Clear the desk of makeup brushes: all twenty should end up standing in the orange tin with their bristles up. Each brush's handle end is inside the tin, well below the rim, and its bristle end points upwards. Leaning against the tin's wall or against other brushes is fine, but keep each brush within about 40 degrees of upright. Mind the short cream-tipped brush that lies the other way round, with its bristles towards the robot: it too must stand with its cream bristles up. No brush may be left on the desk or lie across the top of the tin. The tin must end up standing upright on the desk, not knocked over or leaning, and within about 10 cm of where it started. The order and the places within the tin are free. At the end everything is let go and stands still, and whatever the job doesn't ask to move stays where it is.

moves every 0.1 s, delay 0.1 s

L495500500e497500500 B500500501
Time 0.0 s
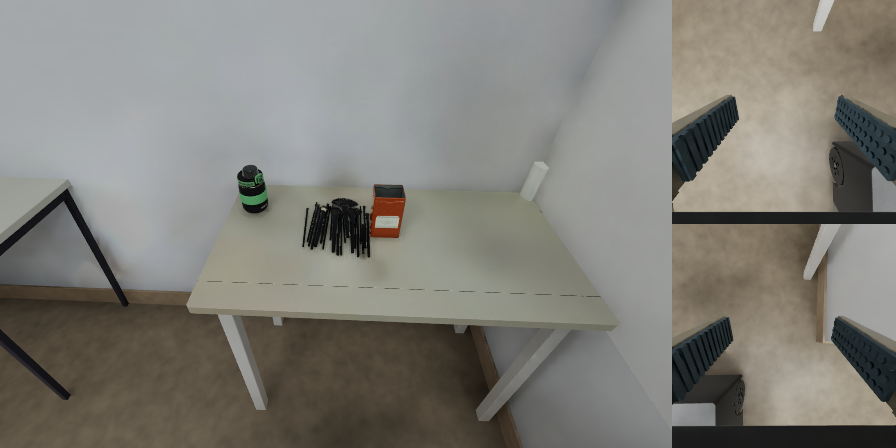C541 R609716286503591541600498498077e615635190 L391732272499591542600502497075e384632180 E500540

L481499498499498501500e489498500
L463497497498495502500e477496501
L446493498499494502500e466493502
L433487502499493502500e458489503
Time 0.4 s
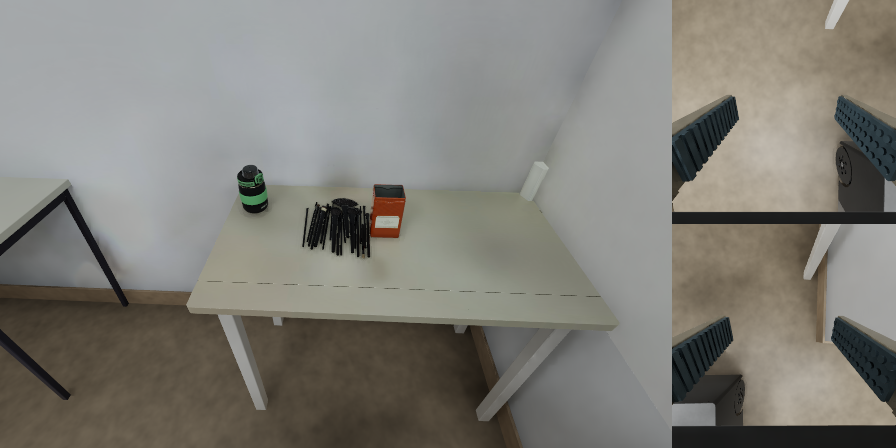C541 R609716286503591541600498498077e615635190 L379731271496592540600504502075e377631181 E500540

L425479506499491502500e452485507
L422469513501491503500e448480510
L424459520502492503500e446474513
L430450528503493502500e446469518
